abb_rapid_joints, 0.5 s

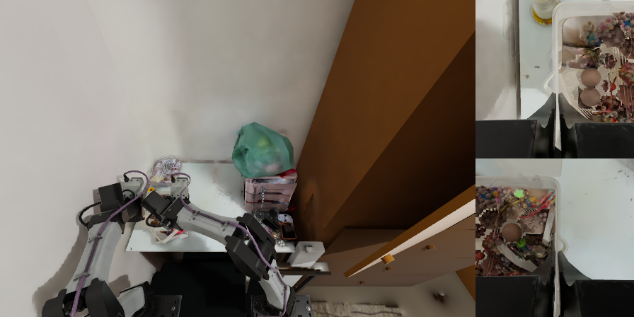R joints 61 115 95 -40 42 49, 310 140 134, 76 1 -65, 1 -100 -1, 3. L joints 20 67 47 -28 13 14, 296 305 135, 69 2 -72, 1 -100 -1, 3. Camera -99 -61 866, 69 -1 -73, 0 -100 2
T_ROB_R: MoveAbsJ [61.1,114.8,95.1,-39.7,41.6,48.8], vmax, fine, tool0;
T_ROB_R: g_MoveTo 2.5;
T_ROB_L: MoveAbsJ [19.9,66.8,47.0,-27.8,12.8,14.3], vmax, fine, tool0;
T_ROB_L: g_MoveTo 2.7;

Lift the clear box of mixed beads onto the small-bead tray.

T_ROB_R: MoveAbsJ [62.0,114.2,93.2,-39.6,43.5,49.6], vmax, fine, tool0;
T_ROB_R: g_MoveTo 0.0;
T_ROB_L: MoveAbsJ [20.6,66.1,45.6,-28.0,14.3,14.9], vmax, fine, tool0;
T_ROB_L: g_MoveTo 0.0;
